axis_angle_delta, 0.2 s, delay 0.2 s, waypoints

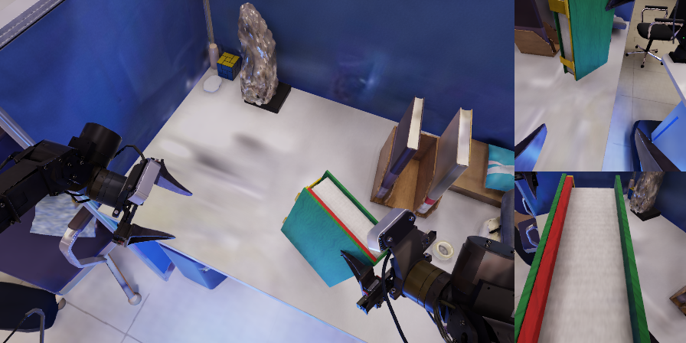R 376 -194 223, 50 71 -50, 81 -59 -2, 56. L 367 125 194, 3 -92 -40, -100 -4 3, 87. Camera 166 -77 747, 50 13 -86, 24 -97 0

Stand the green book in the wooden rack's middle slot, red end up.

right position: 1.9 -5.7 -0.4; rotation: -0.14 0.07 -0.99 15.0; gripper: 1.5
left position: 0.0 0.0 0.0; rotation: 0.32 -0.89 -0.33 0.1; gripper: 8.8
